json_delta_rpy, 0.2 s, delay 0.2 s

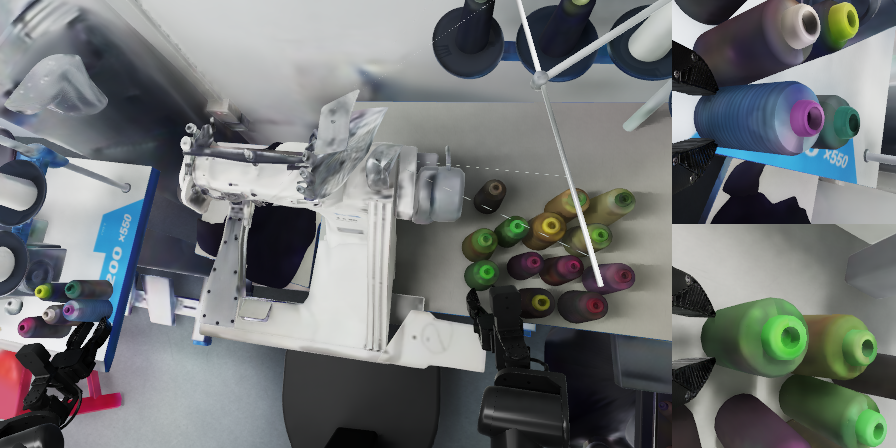R 339 -352 37, 57 9 -82, 15 -99 0, 36. L 224 627 22, 73 15 -67, 20 -98 0, 39. Camera 296 -195 1051, 19 18 -97, 5 -98 -17

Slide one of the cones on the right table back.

{"right": {"position": {"x": 27.3, "y": 4.6, "z": 0.6}, "rotation": {"roll": 0.1, "pitch": 0.1, "yaw": -0.2}, "grip": 0.33}, "left": {"position": {"x": 26.3, "y": -1.8, "z": 0.2}, "rotation": {"roll": -0.3, "pitch": -0.4, "yaw": -0.2}}}
